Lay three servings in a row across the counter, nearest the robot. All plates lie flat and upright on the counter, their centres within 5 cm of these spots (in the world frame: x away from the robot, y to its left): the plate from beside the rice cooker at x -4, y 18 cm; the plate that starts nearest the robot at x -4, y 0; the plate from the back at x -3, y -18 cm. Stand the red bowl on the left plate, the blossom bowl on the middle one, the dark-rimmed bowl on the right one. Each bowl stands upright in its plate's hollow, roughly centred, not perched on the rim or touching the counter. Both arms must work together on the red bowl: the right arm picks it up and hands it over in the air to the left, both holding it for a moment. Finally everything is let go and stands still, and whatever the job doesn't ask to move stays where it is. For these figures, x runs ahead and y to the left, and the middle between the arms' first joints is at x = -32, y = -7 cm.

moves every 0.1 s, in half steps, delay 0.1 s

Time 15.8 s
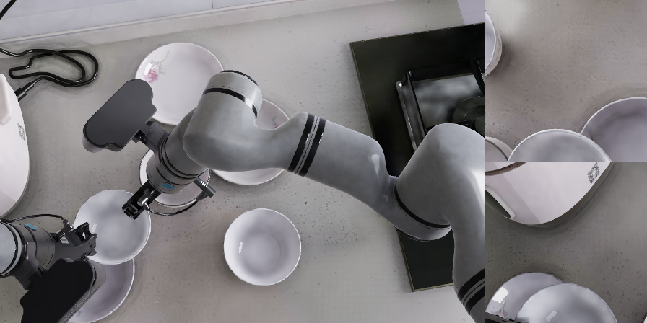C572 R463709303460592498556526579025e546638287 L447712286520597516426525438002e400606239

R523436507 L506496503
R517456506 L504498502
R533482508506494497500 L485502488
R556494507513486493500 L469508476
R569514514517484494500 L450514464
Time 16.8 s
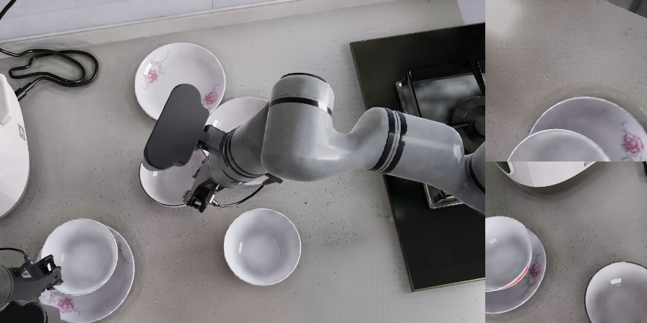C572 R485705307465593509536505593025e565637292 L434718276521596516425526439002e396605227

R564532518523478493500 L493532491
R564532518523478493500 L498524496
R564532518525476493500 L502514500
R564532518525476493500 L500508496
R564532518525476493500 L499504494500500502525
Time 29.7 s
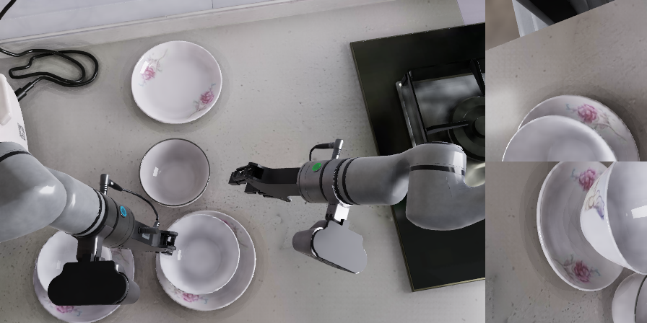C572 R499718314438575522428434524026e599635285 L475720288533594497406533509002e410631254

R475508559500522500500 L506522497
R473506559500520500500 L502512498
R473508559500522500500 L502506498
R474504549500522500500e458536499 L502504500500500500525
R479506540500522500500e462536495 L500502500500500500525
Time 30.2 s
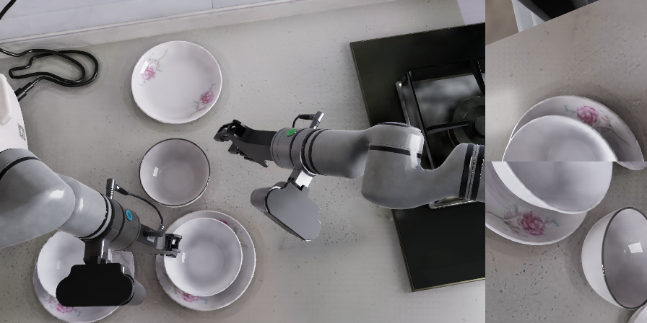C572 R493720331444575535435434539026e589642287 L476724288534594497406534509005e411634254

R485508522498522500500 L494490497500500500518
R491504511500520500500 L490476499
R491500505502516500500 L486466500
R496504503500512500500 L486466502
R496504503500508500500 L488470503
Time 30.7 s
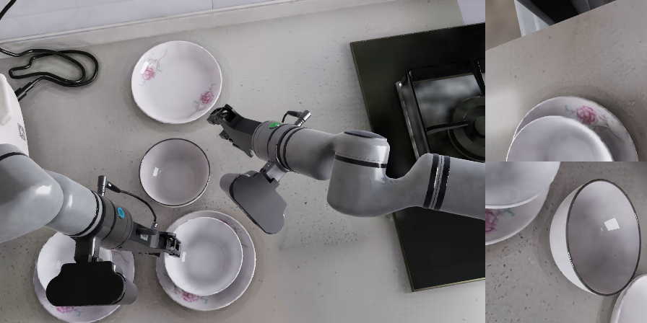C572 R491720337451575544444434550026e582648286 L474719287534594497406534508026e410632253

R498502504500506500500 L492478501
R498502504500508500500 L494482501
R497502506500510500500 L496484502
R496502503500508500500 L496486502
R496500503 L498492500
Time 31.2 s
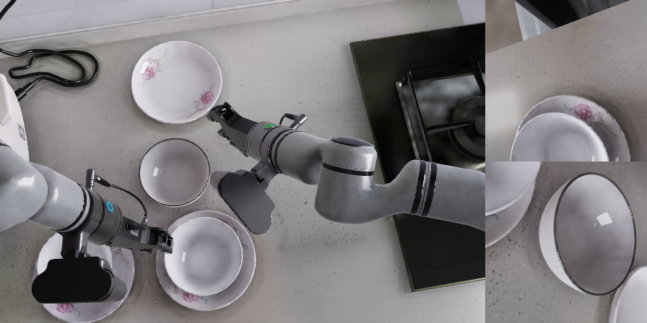C572 R491721338455575548448434555026e579651285 L472714288534594497406534508026e408628253

R495500505500506500500 L500496500
R497502510500510500500
R493502509
R493502509500502500500
R495500505
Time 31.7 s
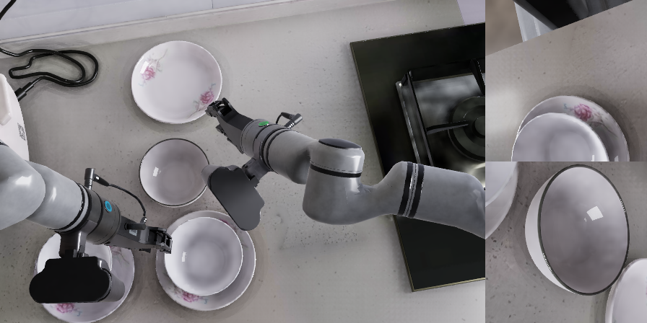C572 R490721340458575551452434558026e576652285 L472713288534594497406534508026e408628252

R496500500
hold
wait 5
R491512507 L492500519500498500509
R484526516 L484500536500496500509
R475532523 L480500550500492502505
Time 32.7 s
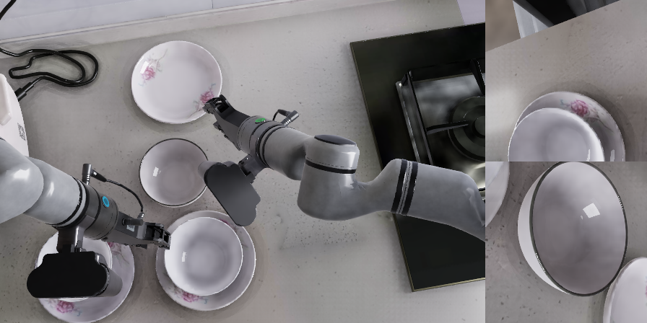C572 R489723342458575551452434558026e574652285 L470713290534594497406534508031e409627253

R469536526 L479500554498490502500
R469528522 L481498556498486502500
R474518517 L483498554500482502500
R482510514 L489500539500480502500
R487506508 L493500523500478504500
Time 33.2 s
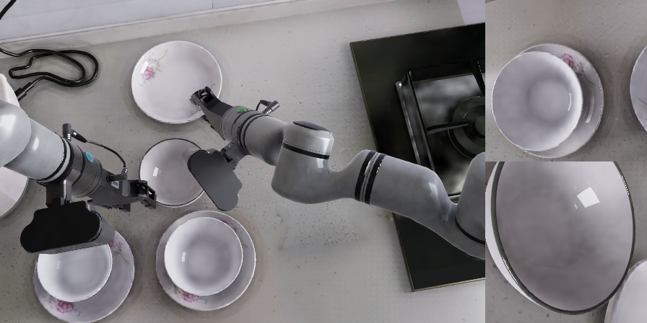C572 R483730349458575551452434558026e565652285 L464713304531595501405531495034e413627258

R492504503500500500474 L496502514500478504500
R494502501500500500474 L495502511500480504500
R498496500500500500487 L493502511499480506500
R500490500 L495500511499480506500
R500472502 L497500510500482504500e500506500
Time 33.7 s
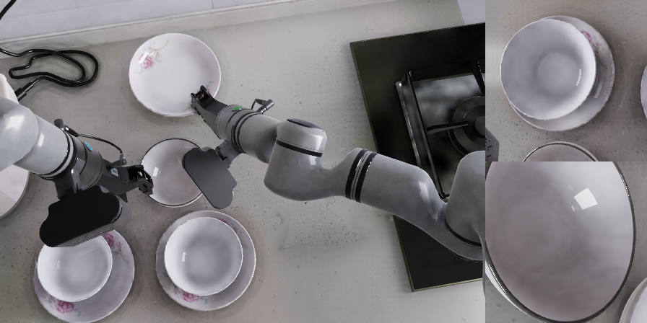C572 R481730349458576550451434558002e562652285 L463713308527596506407527475034e413626259

R503462506 L495502509502484504500e500508498
R501466506 L498504502500490502500
R503474506 L498504502500494500500
R503474504 L498504504500494500500
R502474504 L498504502498494500500
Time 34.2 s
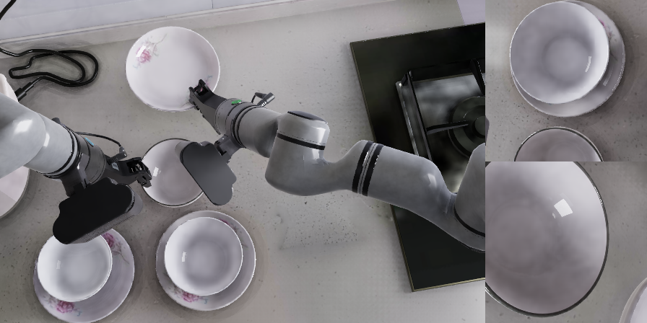C572 R481724349458576550452435558002e564649287 L462713310524597509410525465034e414626259

R501478506 L498504502498494502500
R501482506
R502486504 L500502500
R502486504 L498502502500498500500
R502484504 L498502504
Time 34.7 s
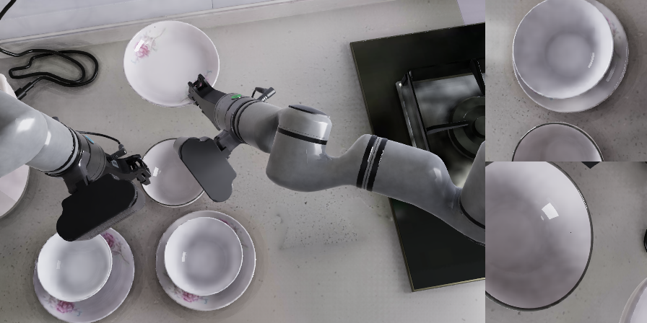C572 R481720349458576550452435558002e565648288 L462713311523597509411525462034e414626259

R502484504 L495502505500496500500
R502488504 L498502504
R502492504
R502496504
R502496504
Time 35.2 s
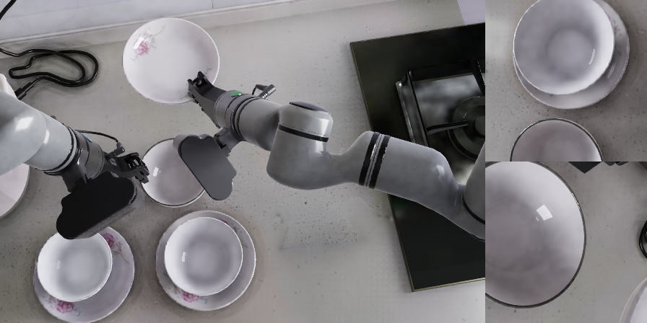C572 R481718349458576550452435558002e566646288 L461713311522597510412525460034e414626259

R502496504
R502496504
R502496504
R502496504
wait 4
R511484489
R525468477
R540468469500496498499
R549474464500494498499
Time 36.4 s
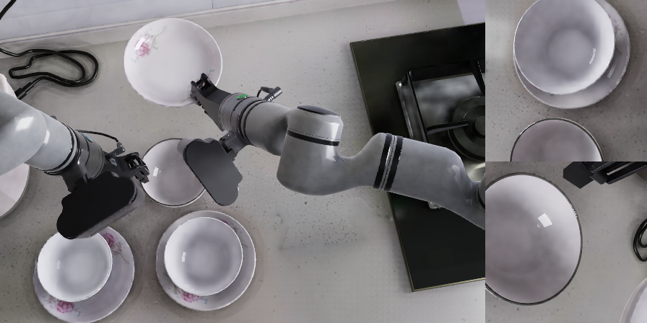C572 R484713345457575550451434557002e571646289 L461713312522597510412525460034e414627260

R552486456500494498499 L504516502
R554496452500494498499 L507532505
R553506448498492498499 L512544503
R550510450498490498499 L512552503
R551512448500488498499 L510544501
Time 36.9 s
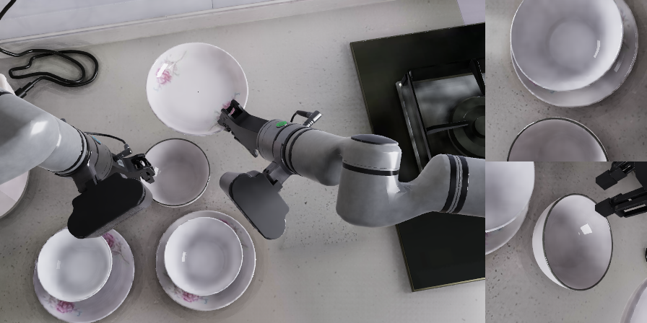C572 R495710332453575546447434553002e586645286 L462720313522597510412525460034e416630261

R549512447500488498499e564512467 L508534499
R549512447500486498499 L506524499
R546512449500486500499 L502518496
R550512450498486500499 L502510498500500500467
R554512450498486500499 L498506498500500502467
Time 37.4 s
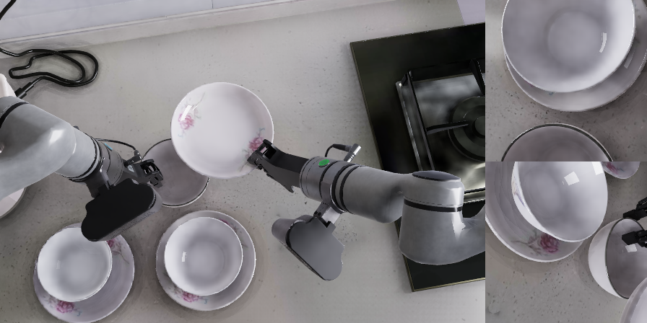C572 R505712318447575540440434545002e602645279 L464726313522597510412525460027e419634261

R558512455500486498499 L498498500498500500480
R560514455498488498499 L500492500
R561512459498488500499 L497474506
R563512461498486500499 L498456514
R565512464498488498499 L498446518
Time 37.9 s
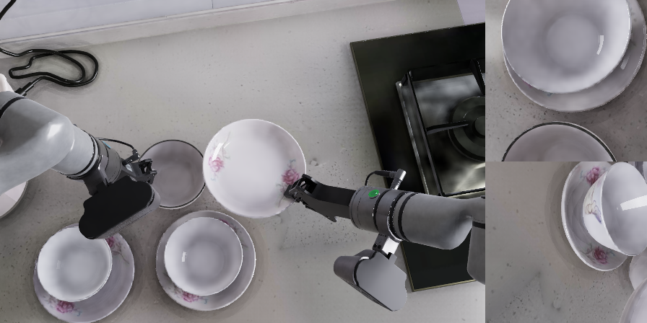C572 R519714306442575532434434536002e617637269 L463724314522597509412524460004e419633262

R565510464500490498499e541446461 L499446510
R565510462500490500499 L499458506
R565512462498492500499 L502472504
R562518467498494500499 L502486502
R560524469498494500499 L502492500
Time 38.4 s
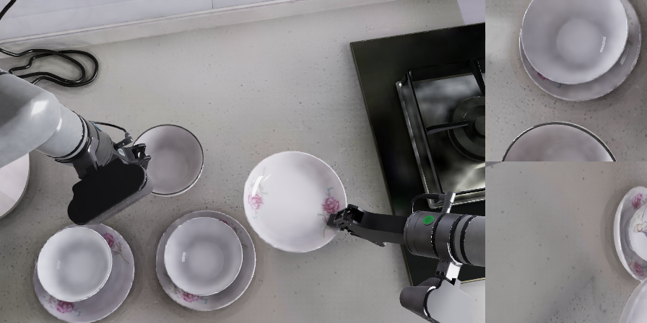C572 R534716296439575526430434528002e626623261 L463715315522597509412524460004e419627263

R547540477 L502494500
R532552486500498498499 L502496500
R512556485
R501552490 L502496500
R495536493 L502496500
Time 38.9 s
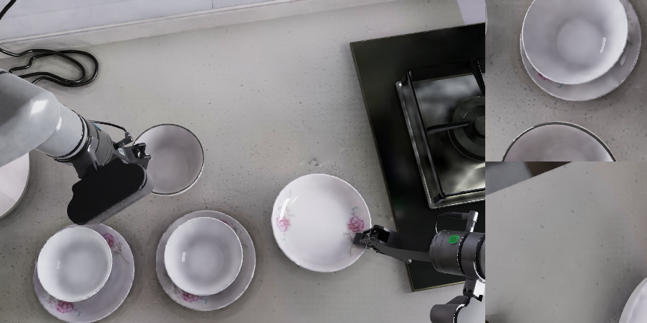C572 R544728292440576524429435526002e627623259 L463714315522597509412524460004e418627263

R495526493
R495512495
R499506494
R497500496500500502514
R494498497500500502514
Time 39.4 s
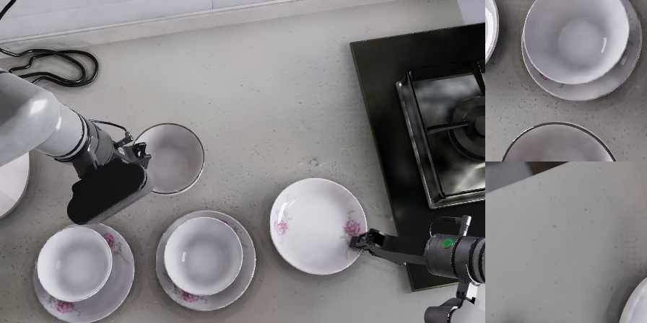C572 R543732292439576524429435526003e626627259 L463714315522597509412524460004e418627263

R505490495500500500510
R517484490
R533474490
R538468486
R531476492
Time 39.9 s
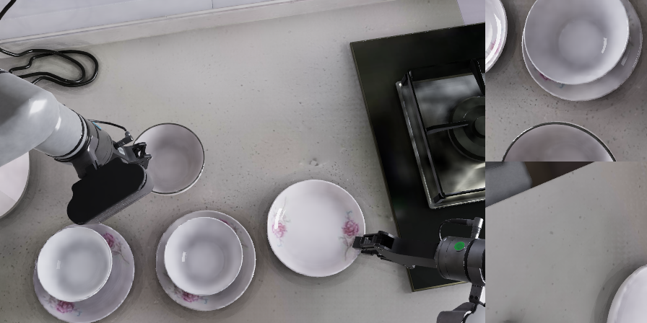C572 R546727290438575524430434526015e627622258 L463714315522597509412524460004e418627263

R521478494498500498511
R513476495498500500511
R508476499500500500507
R510484497
R508486497
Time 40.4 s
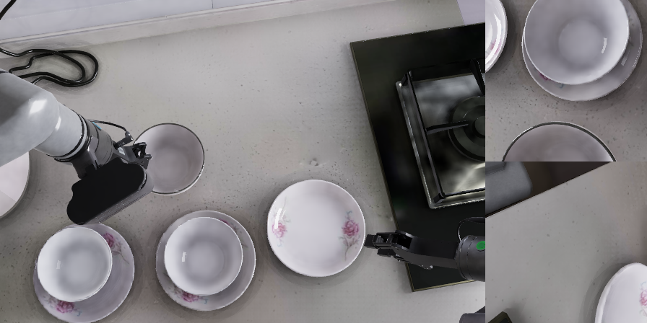C572 R549720289438575523430434526025e627612258 L463714315522597509412524460004e418627263

R508490499
R506492499
R506492499
R504490497e503492488
R504492497e506494487
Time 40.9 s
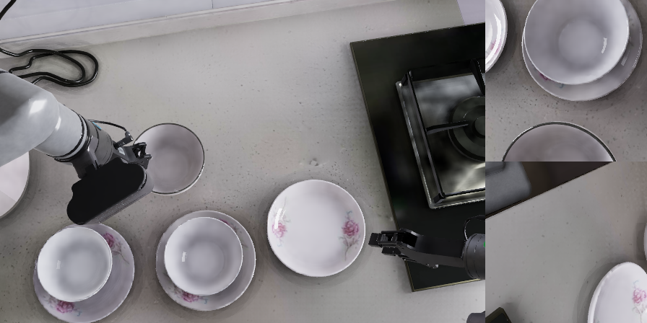C572 R550716289438575523430434526026e627608258 L463714315522597509412524460004e418627263

R508500497
R508504499
R504504498
R504504498
R504504498
R504504498
R504504498
R504504498
R502504498
hold
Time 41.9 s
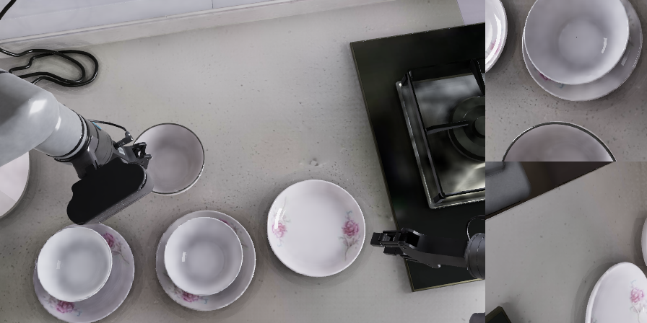C572 R551715289438575523429434526026e628607256 L463714315522597509412524460004e418627263

hold
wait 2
L519500496
L539500491500504500498
L556498485502512500498
L562498483502514500498
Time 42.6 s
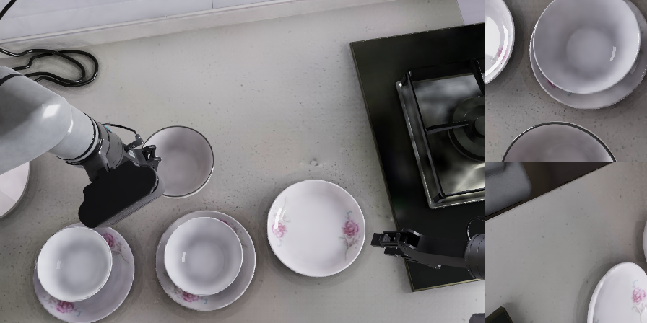C572 R551716288438575523429434526026e628608256 L468714314523597509411524461004e420627264

L564500484500516500498
L564500484500518502498
L567498480500522502498
L567498480502524500498
L565500482502524500498
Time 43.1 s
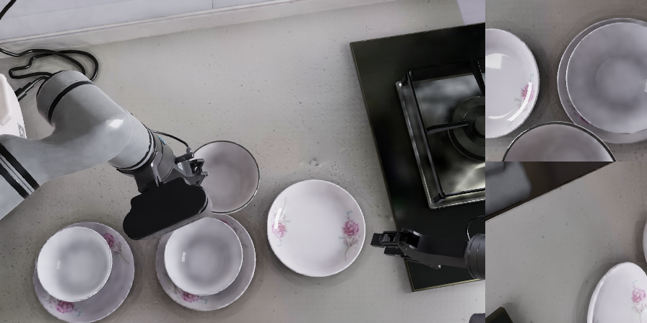C572 R551716288438575523429434526026e628608256 L484713309523597506406524475003e427627268

L565500482500524500498
L565498482500524500498
L565500480500524502498
L565500480500522502498e553512514
L567498480500520500498e553514512
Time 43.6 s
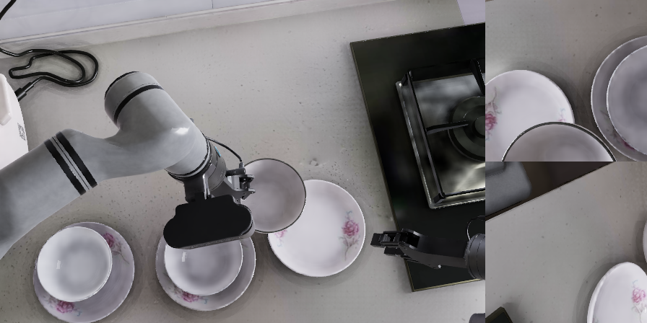C572 R551716288438575523429434526026e628608256 L501713304524597501403524495003e438628273

L565504480500518500498
L565510480500516500498
L554528482500512500498
L544544485500510500498
L523548491
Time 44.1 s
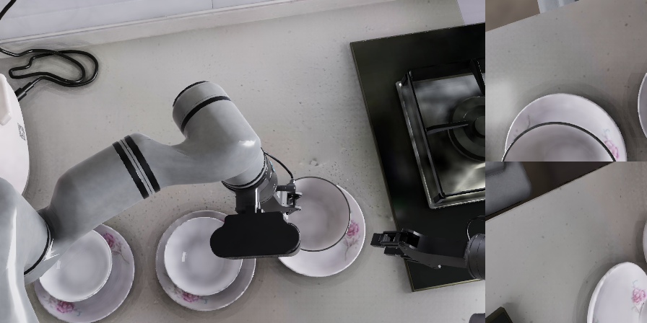C572 R551716288438575523429434526026e628608256 L515716300524597498403525507003e450631275

L513544495
L502534500
L500524498
L500512498
L498508500
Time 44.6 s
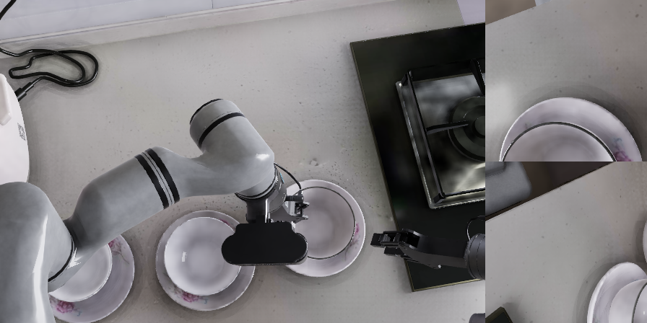C572 R551716288438575523429434526026e628608256 L518724299524597497403525509003e454636274

L500504500502500502524
L500502500502500502524
L496488500500502500517
L492476501
L487460505
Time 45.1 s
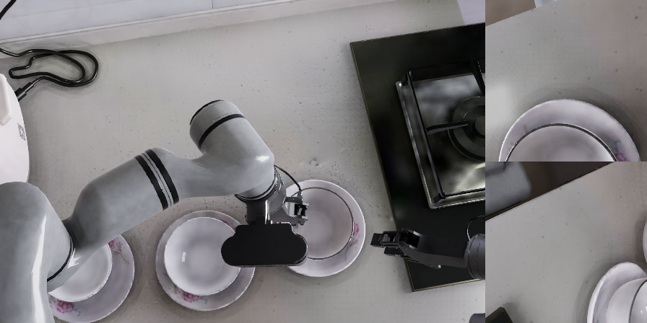C572 R551716288438575523429434526026e628608256 L518723299524597497403524509026e453635274

L485448504
L476442501
L466442498
L466448500
L468456502
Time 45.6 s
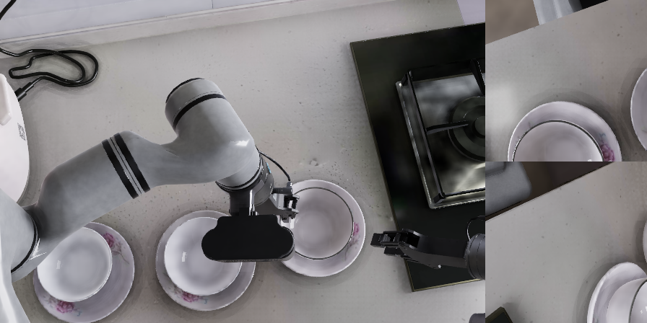C572 R551716288438575523429434526026e628608256 L513709298525597497404525509026e447628275

L478470499e482494498
L484482500e490502497
L490496499
L496500502
hold
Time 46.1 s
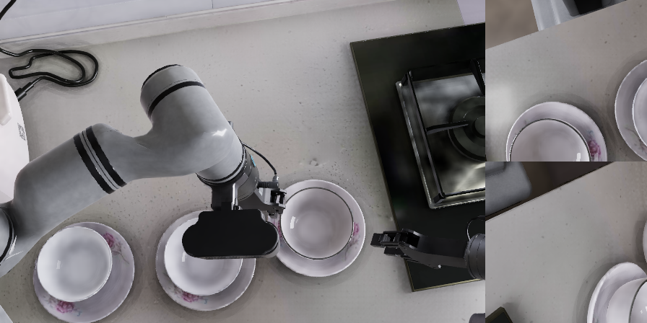C572 R551716288438575523429434526026e628608256 L509703298524597497403525509026e443626275

hold
hold
hold
hold
hold
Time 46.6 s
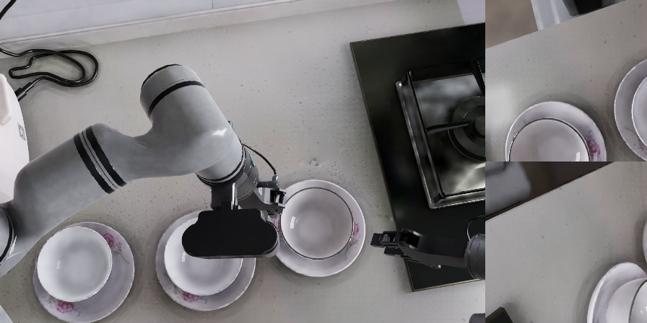C572 R551716288438575523429434526026e628608256 L508703298524597497403524509026e443626275

hold
hold
hold
hold
hold
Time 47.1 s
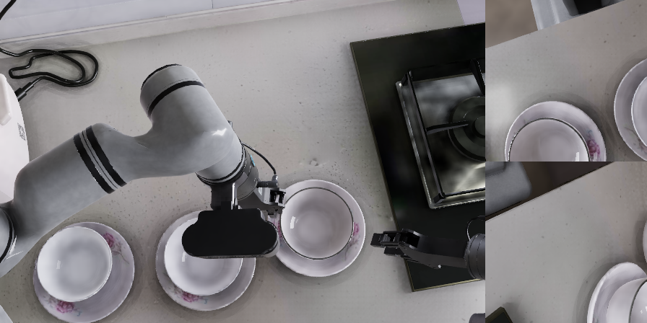C572 R551716288438575523429434526026e628608256 L508703298524597497403524509026e443626275

hold
hold
hold
hold
hold
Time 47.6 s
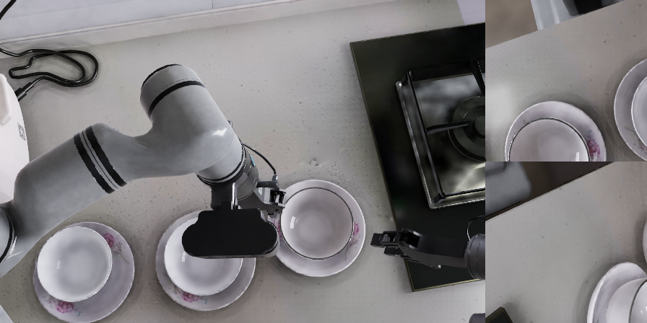C572 R551716288438575523429434526026e628608256 L508703298524597497403524509026e443626275

done
